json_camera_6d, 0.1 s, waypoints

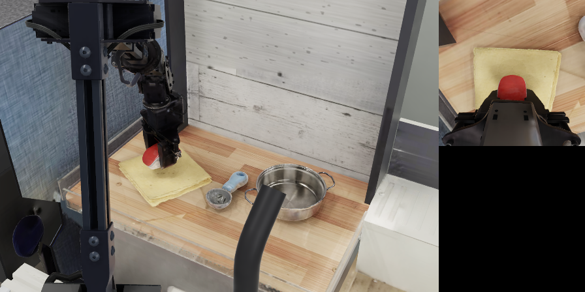R -88 13 823, 0 79 61, 58 50 -65, 29. Camera 532, 0 -81 -59
{"arm": {"position": [-0.088, 0.013, 0.823], "rotation": [0.814, -0.352, 0.462, 0.581, 0.496, -0.646], "gripper": 0.029}}

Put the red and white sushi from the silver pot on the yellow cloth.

{"arm": {"position": [-0.088, 0.025, 0.829], "rotation": [0.813, -0.346, 0.469, 0.583, 0.480, -0.655], "gripper": 0.024}}
